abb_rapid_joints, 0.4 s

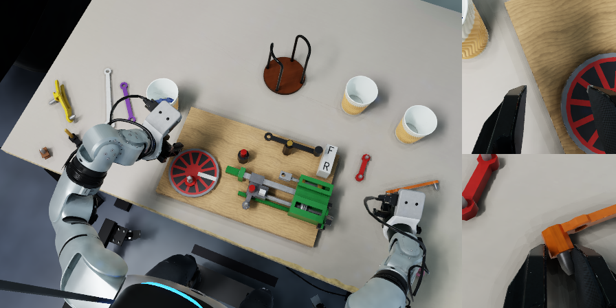R joints -59 -52 89 64 93 -3 28, 412 -276 12, 78 23 -59, 28 -96 0, 17. L joints -36 49 4 -13 -76 92 22, 305 203 90, 53 -17 -83, -28 -96 2, 43. Camera 61 -52 944, 30 14 -94, 43 -90 0
T_ROB_R: MoveAbsJ [-58.5,-52.4,88.8,64.4,92.9,-3.4,28.3], vmax, fine, tool0;
T_ROB_R: g_MoveTo 16.8;
T_ROB_L: MoveAbsJ [-35.6,48.7,4.1,-12.9,-75.6,91.8,21.9], vmax, fine, tool0;
T_ROB_L: g_MoveTo 43.1;

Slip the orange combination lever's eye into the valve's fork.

T_ROB_R: MoveAbsJ [-58.0,-52.5,87.0,64.2,91.2,-3.0,28.0], vmax, fine, tool0;
T_ROB_R: g_MoveTo 0.0;
T_ROB_L: MoveAbsJ [-25.9,53.1,16.2,1.4,-98.9,83.2,54.3], vmax, fine, tool0;
T_ROB_L: g_MoveTo 44.2;
